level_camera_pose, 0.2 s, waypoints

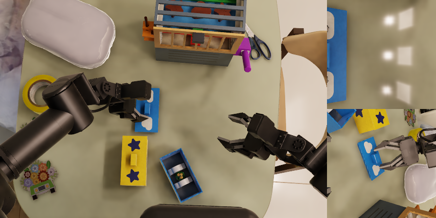R 167 980 169, -68 64 37, 46 -2 89, 56. L -59 1123 262, 58 82 -2, -3 0 -100, 56. Camera 1168, 0 97 22, 100 0 0
R542745292432564537546498589056 L485781315558582498497500400056

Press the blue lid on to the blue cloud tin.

R550744294433562542552499585056 L486782315557582498497500400014
